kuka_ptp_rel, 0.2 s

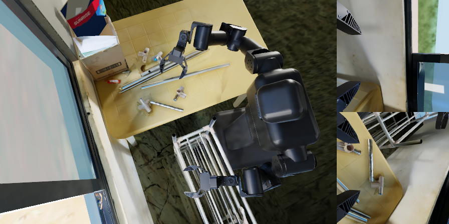R joints -4 -49 -21 -126 -7 55 82, 433 -311 177, 41 64 -65, 87 -49 6, 94. L joints 1 8 10 -157 16 78 -3, 474 227 189, 95 -15 -28, -15 -99 2, 94. Camera 525 188 1382, -4 -25 -97, -98 17 0

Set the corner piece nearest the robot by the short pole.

R: PTP_REL {A1 -5.23, A2 -4.98, A3 10.87, A4 6.77, A5 -4.60, A6 -11.10, A7 0.73}
